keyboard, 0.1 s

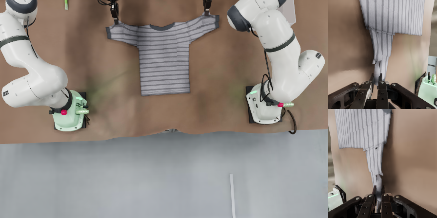R 227 1234 776, 5 74 -67, -5 67 74, 12. L -275 1241 728, 3 71 -70, 4 -70 -71, 12. Camera 1303, -1 98 18, 100 1 0

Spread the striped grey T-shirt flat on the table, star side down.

R> x12 L> w1 x12
